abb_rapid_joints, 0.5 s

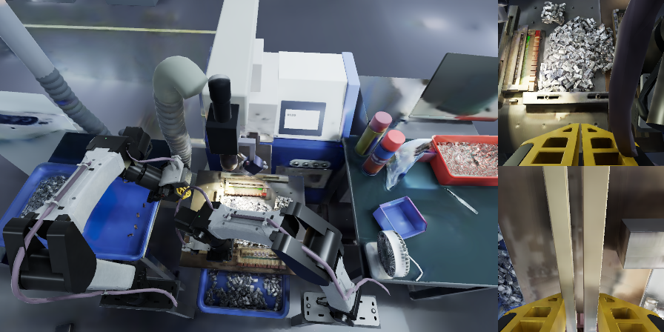R joints 69 118 83 -60 3 -21, 131 52 69, 1 -10 -100, 100 1 1, 19. L joints 0 83 66 -75 46 90, 235 162 227, -1 -72 -69, -100 -1 2, 0. Camera -85 -30 872, 55 3 -84, 7 -100 1
T_ROB_R: MoveAbsJ [69.3,118.0,82.8,-60.3,2.7,-20.7], vmax, fine, tool0;
T_ROB_R: g_MoveTo 18.9;
T_ROB_L: MoveAbsJ [-0.2,82.5,66.2,-74.9,46.3,90.0], vmax, fine, tool0;
T_ROB_L: g_MoveTo 0.0;

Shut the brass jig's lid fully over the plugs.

T_ROB_R: MoveAbsJ [64.5,100.4,61.6,-38.1,-6.4,-24.9], vmax, fine, tool0;
T_ROB_R: g_MoveTo 7.1;
